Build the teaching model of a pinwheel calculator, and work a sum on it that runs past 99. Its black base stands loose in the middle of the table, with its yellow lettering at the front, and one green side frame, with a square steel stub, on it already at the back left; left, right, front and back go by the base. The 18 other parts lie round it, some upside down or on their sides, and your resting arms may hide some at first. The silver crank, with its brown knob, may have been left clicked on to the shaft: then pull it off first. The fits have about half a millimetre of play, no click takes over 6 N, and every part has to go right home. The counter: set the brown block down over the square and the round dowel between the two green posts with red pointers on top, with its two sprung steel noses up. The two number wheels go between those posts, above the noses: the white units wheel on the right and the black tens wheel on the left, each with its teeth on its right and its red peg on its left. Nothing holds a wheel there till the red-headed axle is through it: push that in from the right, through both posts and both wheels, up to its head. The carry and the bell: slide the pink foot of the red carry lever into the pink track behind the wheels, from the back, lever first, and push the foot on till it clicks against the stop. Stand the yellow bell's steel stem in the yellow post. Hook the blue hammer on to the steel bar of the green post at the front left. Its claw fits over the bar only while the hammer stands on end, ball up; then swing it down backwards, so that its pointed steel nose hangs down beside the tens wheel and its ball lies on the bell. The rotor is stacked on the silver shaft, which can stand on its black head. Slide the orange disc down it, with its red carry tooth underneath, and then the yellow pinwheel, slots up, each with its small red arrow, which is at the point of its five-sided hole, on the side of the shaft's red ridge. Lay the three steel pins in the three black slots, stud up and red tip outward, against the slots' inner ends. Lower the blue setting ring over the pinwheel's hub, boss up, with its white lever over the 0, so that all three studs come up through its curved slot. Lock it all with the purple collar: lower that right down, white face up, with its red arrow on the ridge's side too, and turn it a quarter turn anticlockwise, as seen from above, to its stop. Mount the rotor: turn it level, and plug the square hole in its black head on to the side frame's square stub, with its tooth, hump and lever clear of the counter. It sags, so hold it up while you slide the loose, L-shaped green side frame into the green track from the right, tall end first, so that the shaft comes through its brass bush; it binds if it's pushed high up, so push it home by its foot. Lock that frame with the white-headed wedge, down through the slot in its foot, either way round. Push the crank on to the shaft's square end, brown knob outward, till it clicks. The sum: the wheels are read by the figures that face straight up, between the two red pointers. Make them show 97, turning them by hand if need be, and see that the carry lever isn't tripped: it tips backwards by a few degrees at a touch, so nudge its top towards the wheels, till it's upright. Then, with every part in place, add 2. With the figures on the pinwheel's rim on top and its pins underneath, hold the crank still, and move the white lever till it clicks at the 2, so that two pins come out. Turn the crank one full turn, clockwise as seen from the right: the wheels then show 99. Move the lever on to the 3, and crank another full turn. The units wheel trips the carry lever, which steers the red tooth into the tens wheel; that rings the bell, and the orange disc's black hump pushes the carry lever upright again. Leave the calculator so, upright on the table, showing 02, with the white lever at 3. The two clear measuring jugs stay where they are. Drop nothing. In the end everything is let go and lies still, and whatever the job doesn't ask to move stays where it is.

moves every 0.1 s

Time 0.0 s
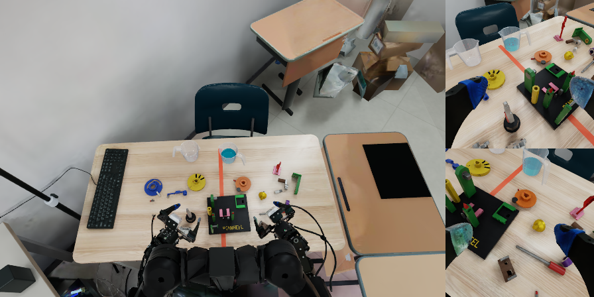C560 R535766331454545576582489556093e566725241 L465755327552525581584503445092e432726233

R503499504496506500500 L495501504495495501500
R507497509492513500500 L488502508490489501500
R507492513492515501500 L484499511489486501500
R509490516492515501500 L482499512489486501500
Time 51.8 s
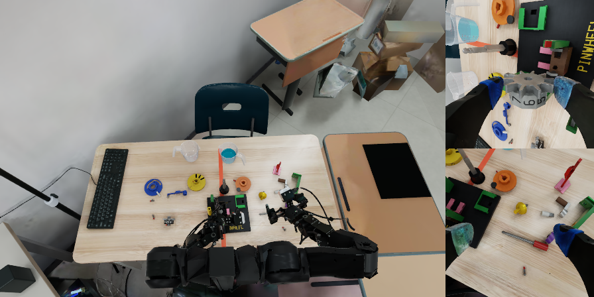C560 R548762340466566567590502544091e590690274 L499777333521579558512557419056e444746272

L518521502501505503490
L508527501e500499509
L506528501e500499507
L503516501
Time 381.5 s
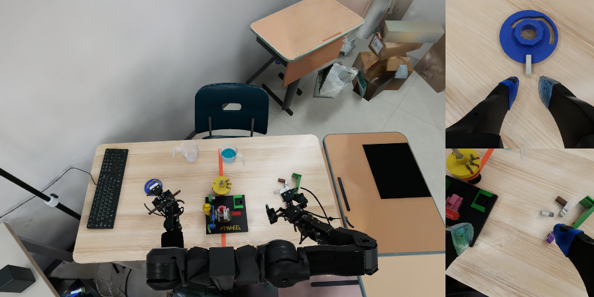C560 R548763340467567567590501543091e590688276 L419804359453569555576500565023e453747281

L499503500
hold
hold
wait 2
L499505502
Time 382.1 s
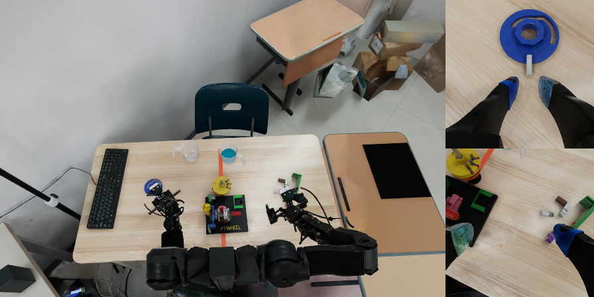C560 R548763340467567567590501543091e590688276 L419804359453569555576500565023e453747282

L497509505500501499500
L497510505
L495507504
L495505504
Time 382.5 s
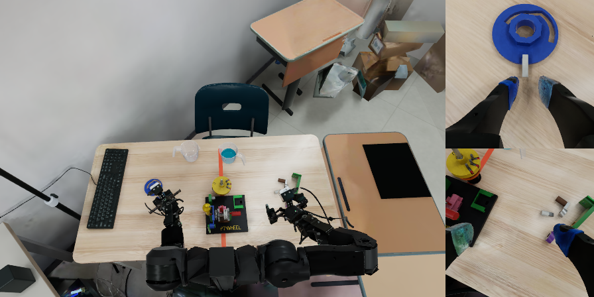C560 R548763340467567567590501543091e590688276 L419808361455570556577498564023e453745286

L494505504
L495505504
L494505504
L495504503
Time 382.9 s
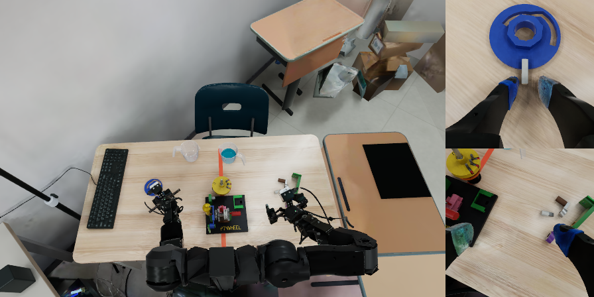C560 R548763340467567567590501543091e590688276 L418810363455570556577498564023e452744290

L496501501
L498500499
L498500499499500500478
L498500499499500500478
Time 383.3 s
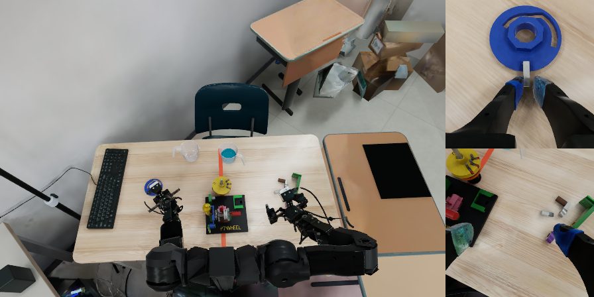C560 R548763340467567567590501543091e590688276 L418810363455570556577499564009e452743291

L498500499499500500490
L499500499500500500495
L499501499500500500495
L499500500500501500495
hold
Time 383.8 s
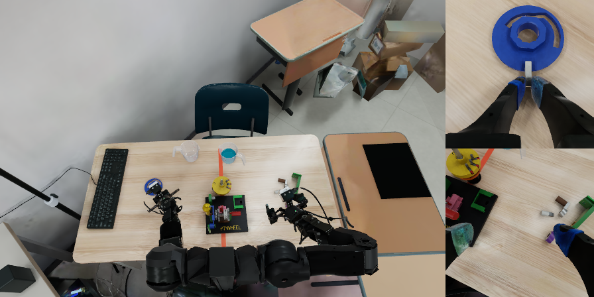C560 R548763340467567567590501543091e590688276 L417810363455570556577499564007e451743291

hold
hold
hold
L502499493500507500495
L504499486500515500495
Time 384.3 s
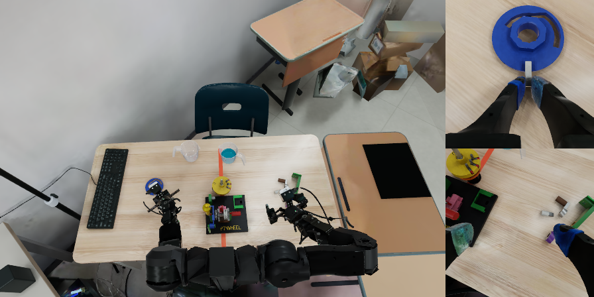C560 R548763340467567567590501543091e590688276 L418810362460570559581497559007e450744287

L501501480499518501495
L500501480499518502495
L500500483500518501495
L500500484500518501495
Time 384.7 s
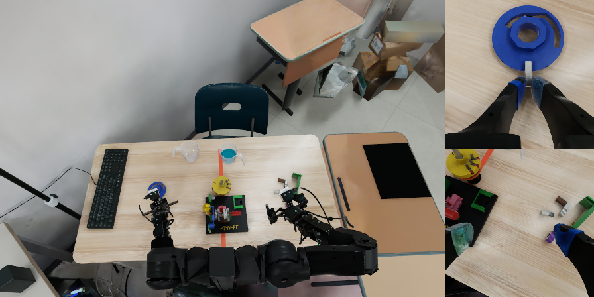C560 R548763340467567567590501543091e590688276 L419810356476570568593498536007e445746276

L499500484499518501495
L500500484500518501495
L500500484500518501495
L500501484500518501495
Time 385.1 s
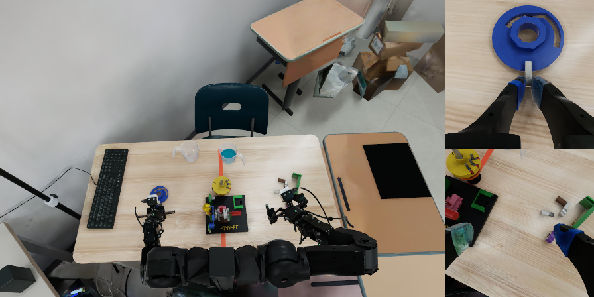C560 R548763340467567567590501543091e590688276 L419810350494570571599498510007e438744270

L500500487500518501495
L500501487500518501495
L499502487499517501495
L499503487499517501495
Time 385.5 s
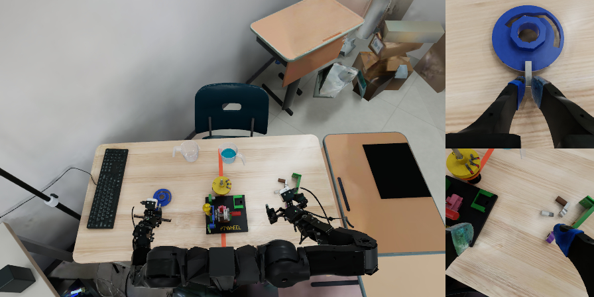C560 R548763340467567567590501543091e590688276 L420809346513569571599498484007e431741268

L500502488499518500495
L499502489499517500495
L497500495500510501495
L498501495500509501495
